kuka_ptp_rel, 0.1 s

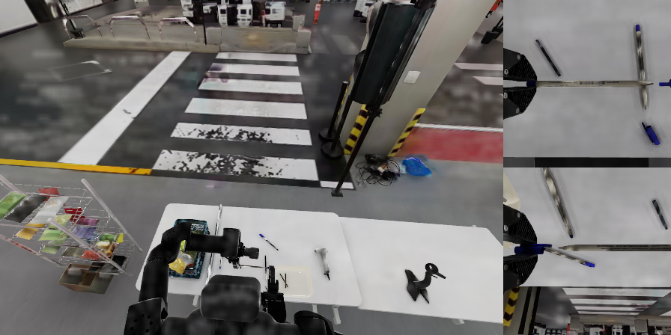R joints -2 -38 67 -117 49 68 -2, 374 -157 106, 86 -1 -51, 50 -2 86, 12. L joints -84 18 -109 -96 50 66 -22, 389 41 110, -1 -3 -100, -100 4 1, 6. Camera -56 -59 1377, 70 3 -72, 5 -100 1

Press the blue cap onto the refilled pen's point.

R: PTP_REL {A1 -0.02, A2 0.24, A3 0.08, A4 0.12, A5 0.24, A6 0.08, A7 0.10}
R: GRIP(0.0)
L: GRIP(0.0)
